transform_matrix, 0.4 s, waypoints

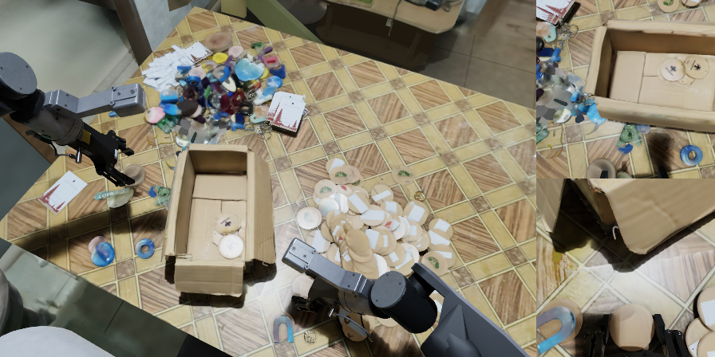R 323 -80 18, 5 51 -86, 99 -14 -2, 53. L 374 333 159, 20 -27 -94, -85 -52 -3, 61. Camera 151 -69 762, 45 19 -88, 39 -92 0
right matrix: 0.129 0.990 0.055 0.323 0.850 -0.138 0.508 -0.080 0.511 -0.019 -0.860 0.018; gripper: 0.053
left matrix: 0.483 -0.852 0.204 0.374 -0.808 -0.523 -0.270 0.333 0.337 -0.035 -0.941 0.159; gripper: 0.061

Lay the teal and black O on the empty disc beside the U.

right matrix: 0.129 0.990 0.055 0.324 0.850 -0.139 0.508 -0.080 0.510 -0.019 -0.860 0.016; gripper: 0.067
left matrix: 0.729 -0.617 0.297 0.413 -0.582 -0.787 -0.206 0.443 0.360 -0.023 -0.933 0.116; gripper: 0.062
